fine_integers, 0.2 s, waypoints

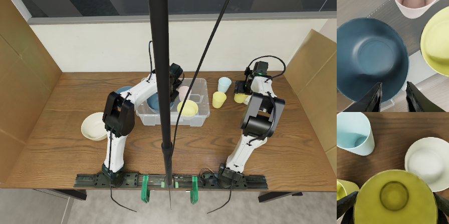R 458 -406 146, 54 -7 -84, -15 -99 -1, 77. L 399 9 150, 34 -5 -94, -54 -83 -16, 29. Camera -190 -15 882, 56 3 -83, 2 -100 -2
45847,-40589,14643,29711,-2195,8768,7701,39865,874,14981,-28991,9034,-5324,2868

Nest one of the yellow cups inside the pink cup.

46074,-39069,22379,29540,-2182,9083,3564,39983,7384,18698,-28501,11523,-5931,2932
